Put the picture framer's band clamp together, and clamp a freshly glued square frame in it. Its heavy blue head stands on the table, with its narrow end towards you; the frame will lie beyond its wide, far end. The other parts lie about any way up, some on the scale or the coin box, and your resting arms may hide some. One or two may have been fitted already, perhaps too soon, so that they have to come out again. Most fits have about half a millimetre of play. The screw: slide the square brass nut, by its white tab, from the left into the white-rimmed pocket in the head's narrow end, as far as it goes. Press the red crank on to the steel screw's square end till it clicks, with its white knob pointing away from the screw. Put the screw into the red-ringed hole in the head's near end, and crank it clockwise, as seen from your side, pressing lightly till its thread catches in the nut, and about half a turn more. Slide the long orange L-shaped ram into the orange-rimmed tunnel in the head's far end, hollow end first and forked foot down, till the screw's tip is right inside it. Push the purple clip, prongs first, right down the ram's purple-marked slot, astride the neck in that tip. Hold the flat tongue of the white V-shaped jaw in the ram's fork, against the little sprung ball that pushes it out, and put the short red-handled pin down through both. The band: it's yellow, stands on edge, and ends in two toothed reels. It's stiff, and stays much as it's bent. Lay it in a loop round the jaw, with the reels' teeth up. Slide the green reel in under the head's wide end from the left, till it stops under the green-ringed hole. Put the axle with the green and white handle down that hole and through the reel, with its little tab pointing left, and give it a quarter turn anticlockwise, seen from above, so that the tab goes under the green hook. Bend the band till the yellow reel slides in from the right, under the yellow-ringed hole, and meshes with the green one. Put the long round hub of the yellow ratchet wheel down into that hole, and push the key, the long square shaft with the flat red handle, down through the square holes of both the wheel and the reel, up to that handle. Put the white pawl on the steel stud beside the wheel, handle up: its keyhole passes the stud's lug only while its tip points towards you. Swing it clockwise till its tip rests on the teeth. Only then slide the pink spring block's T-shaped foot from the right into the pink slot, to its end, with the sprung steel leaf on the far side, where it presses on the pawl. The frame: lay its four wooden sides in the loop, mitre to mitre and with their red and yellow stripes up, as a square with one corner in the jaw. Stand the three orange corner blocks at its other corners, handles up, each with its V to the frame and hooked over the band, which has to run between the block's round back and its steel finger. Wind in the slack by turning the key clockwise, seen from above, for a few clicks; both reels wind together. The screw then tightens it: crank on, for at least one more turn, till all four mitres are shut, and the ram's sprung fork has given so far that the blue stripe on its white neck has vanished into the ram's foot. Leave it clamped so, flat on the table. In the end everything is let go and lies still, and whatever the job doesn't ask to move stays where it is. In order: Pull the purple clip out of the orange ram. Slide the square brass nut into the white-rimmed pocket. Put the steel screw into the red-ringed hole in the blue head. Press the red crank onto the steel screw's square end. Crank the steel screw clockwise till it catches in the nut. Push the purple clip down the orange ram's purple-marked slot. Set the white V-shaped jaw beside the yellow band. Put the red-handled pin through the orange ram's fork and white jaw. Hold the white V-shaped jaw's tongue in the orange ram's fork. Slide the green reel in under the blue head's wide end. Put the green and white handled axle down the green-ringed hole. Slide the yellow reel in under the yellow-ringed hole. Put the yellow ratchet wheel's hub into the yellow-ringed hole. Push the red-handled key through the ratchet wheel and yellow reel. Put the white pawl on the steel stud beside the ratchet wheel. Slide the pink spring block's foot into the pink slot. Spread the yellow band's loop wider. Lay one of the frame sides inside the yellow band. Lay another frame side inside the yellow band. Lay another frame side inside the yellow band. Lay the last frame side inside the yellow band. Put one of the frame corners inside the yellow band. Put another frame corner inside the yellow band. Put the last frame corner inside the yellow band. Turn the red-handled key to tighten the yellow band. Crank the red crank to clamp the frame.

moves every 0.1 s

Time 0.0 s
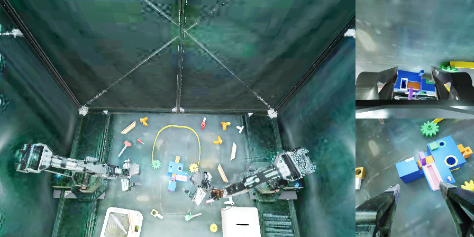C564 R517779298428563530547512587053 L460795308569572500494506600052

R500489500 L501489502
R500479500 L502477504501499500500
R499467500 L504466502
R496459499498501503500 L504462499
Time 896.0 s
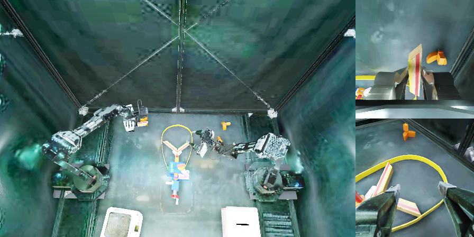C564 R524788364419533548551499586051 L450784380533594504485501599017

R541512488498503499500 L530490500501514499490
R538513487498503498500 L535490500500516499490
R538514486499503498500 L541490500500519499490
R528512490 L530491500501514499490
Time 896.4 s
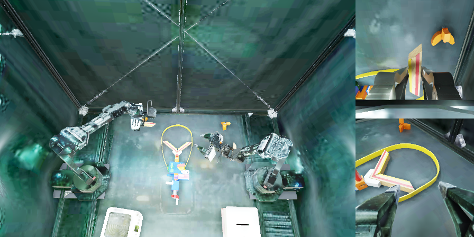C564 R536790359420532551553499585051 L462782379533594496507502600017

R517509495 L532493498500514498490
R510508497498501498500 L537492499501515498490
R508509498498501498500 L532493499500513498490
R508509498498501498500 L536494496500514498490
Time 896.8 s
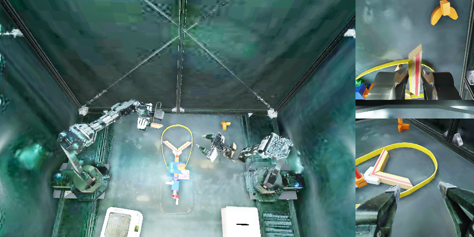C564 R538790359420531551554499584051 L471782379532594491522502598017

R508509497498500497500 L539495497501515498490
R508510497498501497500 L536496497501513498490
R508510497498501497500 L538497495500514498490
R507509497498501497500 L541498495500515497490
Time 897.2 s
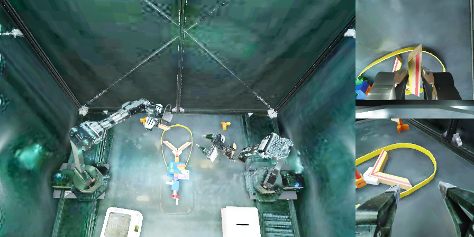C564 R538790359420531552554499584051 L484783378530594484539503592017

R507509497498500497500 L538499495500514498490
R508510497498500497500 L539500493501514497490
R507509497498500497500 L541502493501514497490
R507508497498501498500 L539502493500513497490
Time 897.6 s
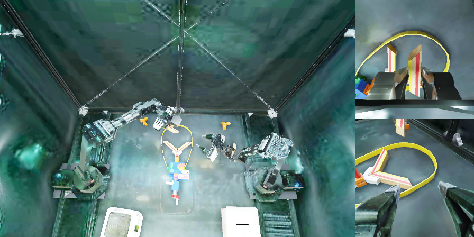C564 R538790359420531551554499584051 L495786376529594480553502585017

R508509497498501498500 L539504492500513498490
R507508497498501498500 L540506492500514497490
R507509497497501497500 L529501493501510497490
R507510497497501497500 L525501494501508497490
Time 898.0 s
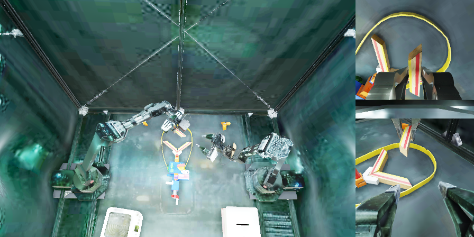C564 R538790359420531551554499584051 L506791373526593475565503576017

R507509497498500497500 L525502496501508497490
R507508497 L520500497500506498490
R506508497 L518500496500506498490
R507508498498501498500 L517500497501505497490
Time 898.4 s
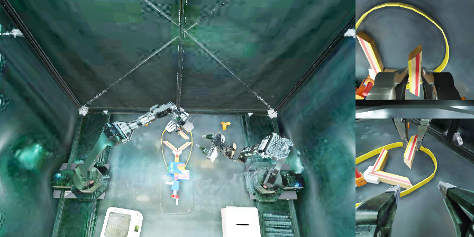C564 R538790359420532551553499585051 L512796372524593472571503571017

R507508497498501498500 L516500497501505497490
R507508497498501498500 L513499497501504497490
R507508497498501498500 L510498498501503497490
R507509497498501498500 L508498498501502497490
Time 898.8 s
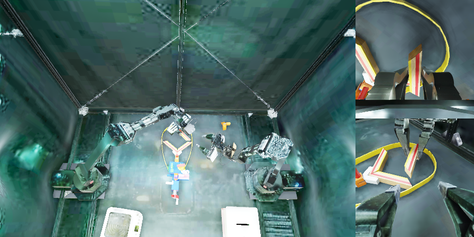C564 R538790359420532551554499584051 L514800372523593471573503568017

R507509497498501498500 L507496499
R507509497498500497500 L507496499
R507510496497500497500 L506498499
R507510496497500497500 L506497498
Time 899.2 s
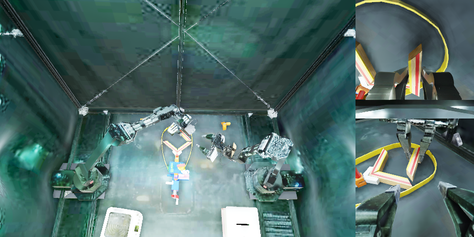C564 R538790359420532551554499584051 L515802372524593472574502568017

R507509497498500497500 L505495497
R507509497498501498500 L504493497
R507508498498501498500 L504492498
R507509497498501497500 L503492497
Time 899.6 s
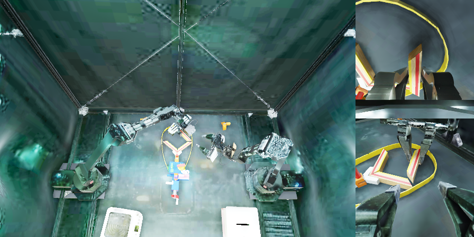C564 R538790359420531551554499584051 L515802372524593472574502568017

R507509497498500497500 L504492498
R507509497498501498500 L503492497
R507509497498501498500 L503492497
R507509497498500498500 L504491498
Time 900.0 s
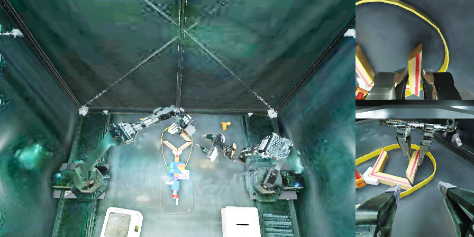C564 R538790359420531552554499584051 L515803372524593472574502568017

R507510496497500497500 L504491498
R507511497497501497500 L504491498
R507510497497501497500 L504490498
R507509497498501497500 L504490498
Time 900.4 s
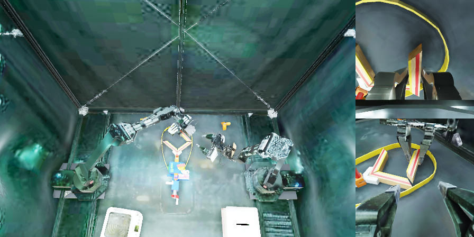C564 R538790359420532551554499584051 L515803372524593472574502568017

R507509497498500497500 L504491498
R507509497498501498500 L504490498
R507508497498501498500 L504490498
R507509497498500497500 L504490498
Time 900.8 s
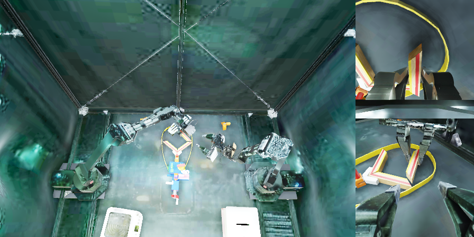C564 R538790359420531552554499584051 L515803372524593472574502568017

R507510496497500497500 L504490498
R507509496498500497500 L504490498
R507508497498501498500 L504491498
R507508497498501498500 L503491499
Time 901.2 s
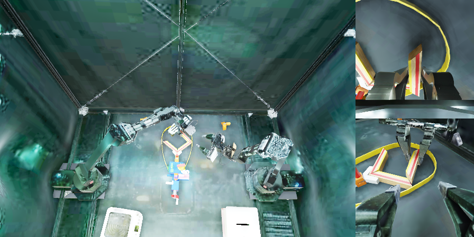C564 R538790359420532551554499584051 L516803371524593471574502567017

R507508497498501498500 L503491500
R507509497498500497500 L502491501
R507509497498500497500 L502491501
R507509497498501498500 L502491501
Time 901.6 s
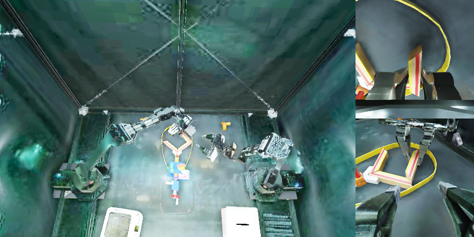C564 R538790359420532551554499584051 L516803371524593471574502567017

R507508497498501498500 L502491501
R507509497498501498500 L502491501
R507510496497500497500 L502491501
R507510497497500497500 L502492501
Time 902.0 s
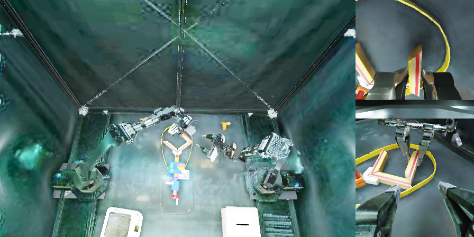C564 R538790359420531551554499584051 L516803371524593471574502567017

R507510497498500497500 L502493501
R507508497498501498500 L502495501
R507509498498501498500 L502495501
R507509497498501498500 L501495501
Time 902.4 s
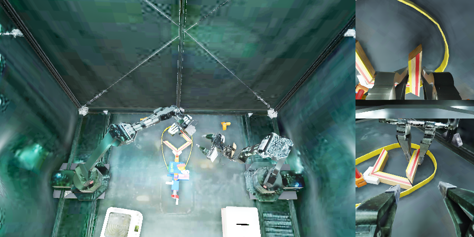C564 R538790359420531551553499584051 L516802371524593472574501567017

R507509497498501497500 L501496500
R507510497497501497500 L501496500
R507510496497500497500 L501496500
R507509497498500498500 L501497500
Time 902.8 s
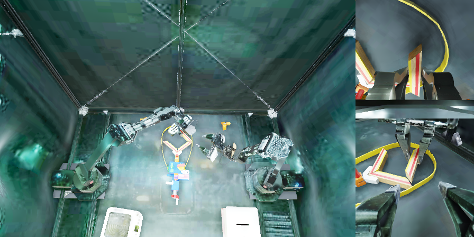C564 R538790359420532551554499584051 L516802371524593472574501567017

R506508497498500498500 L501497501
R507509497498501498500 L501497501
R507509497498501497500 L500498501
R507510497498501497500 L500498501
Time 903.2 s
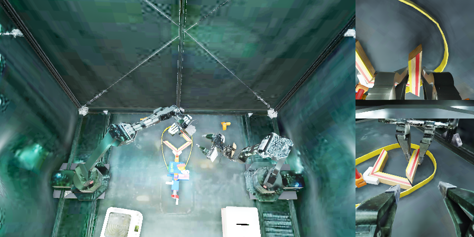C564 R538790359420531551554499584051 L516801371525593472574501567017

R507510497497501497500 L500498501
R507509497497501497500
R507509497498500497500
R506508497
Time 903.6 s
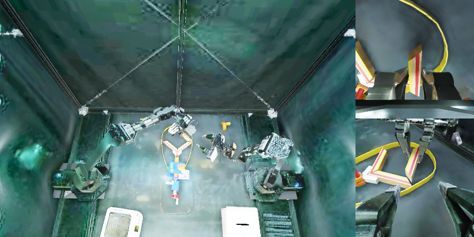C564 R538790359420532551554499584051 L516801371525593472574501567017

R506508497
R506508497
R506508496
R506508496
R506508497
R507508497
R506508497
R506508497
R506508497 L502503502499501500490
R506508497 L503506503500502499490
R506508497 L503511503
R506508497 L501519503
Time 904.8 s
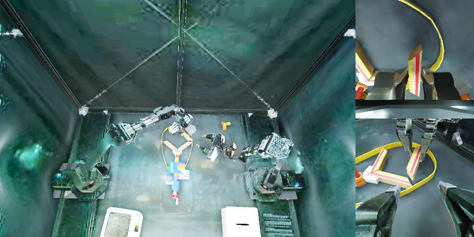C564 R538790359420532551554499584051 L517800372526592472575498566017

R506508497 L500518502
R506508497 L499517502
R506508497 L499518501
R504506498 L498520501
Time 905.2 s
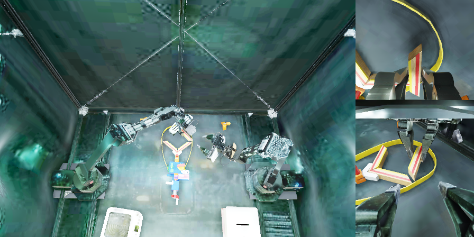C564 R539791359421533551554499584051 L518802372527592473575497566017

R502504498 L497520499
R502504499 L496521497
R502504499 L496519497498500502490
R502504500 L496516498498500502490
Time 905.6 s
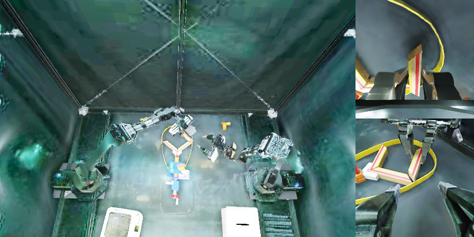C564 R539791359421534551554499584051 L518804372527592473576497565017

R501503499 L497514497498500502490
R502503499 L496514498498500502490
R502503499 L496514498498499502490
R502503500 L496514498498499503490
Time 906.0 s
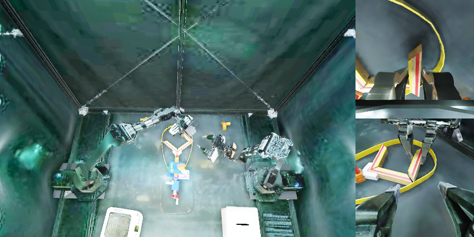C564 R539792359421534551554499584051 L518804372528592473575497565017

R501503499 L496514498498500503490
R502503500 L496513498498500503490
R501503499 L496513499498500503490
R501503499 L497513499
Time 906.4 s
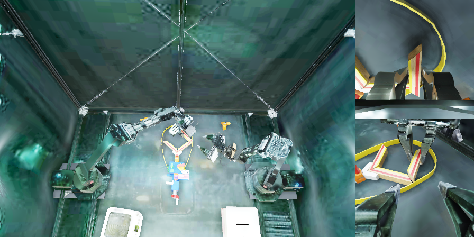C564 R539792359421534551554499584051 L518804372527592472576497565017

R501503499 L497513500
R502503500 L497513500
R502503500 L497514500
R501503499 L497514500
R501502499 L497514500
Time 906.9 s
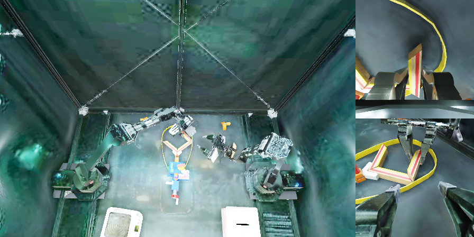C564 R539792359421534551554499584051 L518805372527592472576498565017

R501502499 L497512500
R502503500 L498507501
R502503500 L498505500
R501502499 L499505500
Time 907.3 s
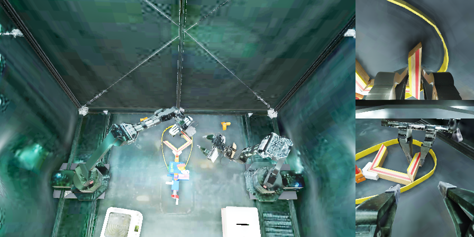C564 R539792359421534551554499584051 L518806371526592471576499565017

R501502500 L499505500
R501503499 L498505499
R501503499 L498505500
R501502499 L498504501
R501502500 L499504500
R501502499 L498505500
R501502499 L498505500
R501502499 L498505500
R495501498500503502500 L498505500
R489499497500506504500 L498505500
R481496492502507507500 L499493500
R477494490503508508500 L498482500
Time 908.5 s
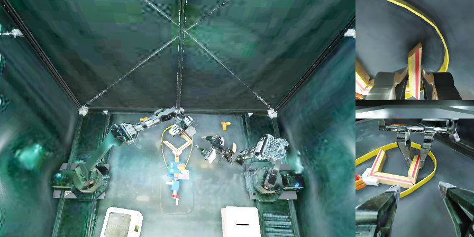C564 R538792358423531556559501580051 L518806371526592471576500565017

R479494488504510508500 L499477501502500501490
R482495487504511507500 L501473502504500501490
R486496485504511506500 L503473504507500503490
R489497483504511506500 L504473503509500504490
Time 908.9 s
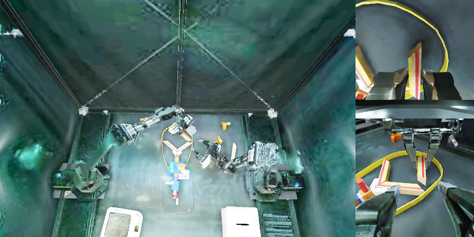C564 R532790353430522568570503571051 L516803373519595474575503566017

R494498481504512505500 L506484501509501503490
R497499478504512504500 L506496500507501502490
R501500475505512503500 L504498500504501500490
R505500474505512503500 L504496501
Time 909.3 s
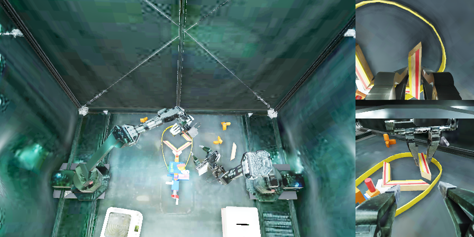C564 R532791346440515579580503560051 L516802373515597480575502566017

R508501475504511502500 L503494501
R508501478504509501500 L503494500
R508501482503507501500 L503493500
R506500486502505501500 L503493500
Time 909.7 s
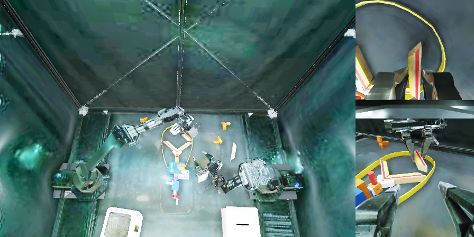C564 R535791339448512585586501552051 L516803373515597480575502566017

R504500488502504500500 L503493500
R503500490502503500500 L503493500
R503500490502502500500 L503493500
R503500490502502500500 L503493500
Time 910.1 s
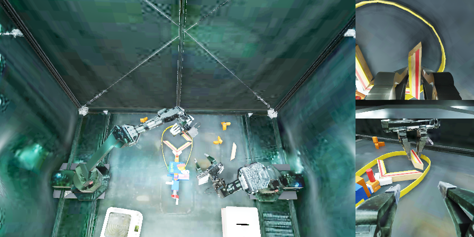C564 R538792336453510588588500547051 L516803373515597480575502566017

R503500489501502500500 L503493500
R502500490 L503493500
R500500492 L502494500
R499500496 L502494500
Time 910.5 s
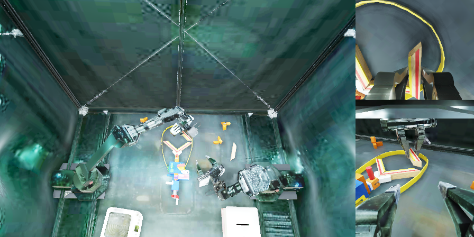C564 R539792334455509589589499545051 L516802373516597480575501566017

R498500497 L502495499
R497499497 L502495499
R497499497 L501496499
R497499497 L501496500
R497499497 L501496500
R497499497 L501496500
R498500497 L501496500
R499500498 L501496500
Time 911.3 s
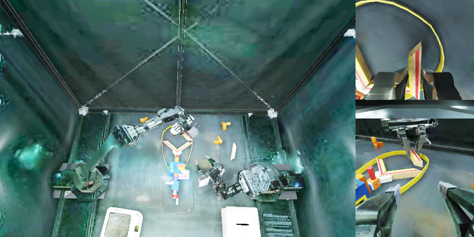C564 R538792334455509589589500545051 L517802373516597481575501566017

L501496500
L501496500
L501496500
L500496500
L500496500
L501497500
hold
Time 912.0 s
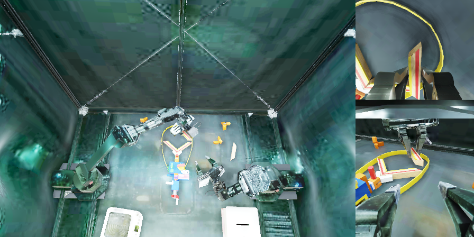C564 R538792333455509589589500546051 L517802373516597481575500566017

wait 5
L500503499
L500507497501500501490
L500510497
L499513497
L498511498
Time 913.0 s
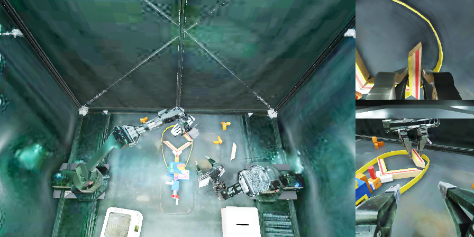C564 R538792333455509589589500546051 L518802372517597482576499565017

L497513499
L496516499
L496517499
L495517497499500503490
